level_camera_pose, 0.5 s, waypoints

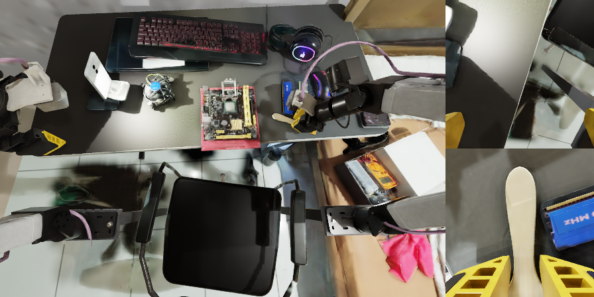R 251 534 257, -41 90 14, 36 1 93, 23. L -364 360 166, 23 97 8, 39 -1 -92, 94. Camera 547, 1 96 29, 100 -1 0
R563633314459590514536501593023 L409590291523597508539499408094

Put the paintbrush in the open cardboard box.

R563633314460591514536502593008
